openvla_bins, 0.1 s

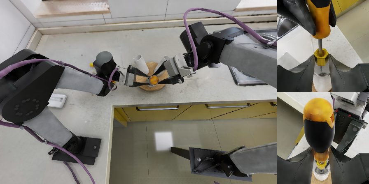R 55 -43 418, -89 40 22, -42 -91 -5, 24. L 53 -51 488, 98 19 -12, -17 98 9, 25. Camera 555, -5 -41 -91

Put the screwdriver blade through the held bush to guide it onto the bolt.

128 128 130 128 128 128 0 128 128 128 128 128 128 0
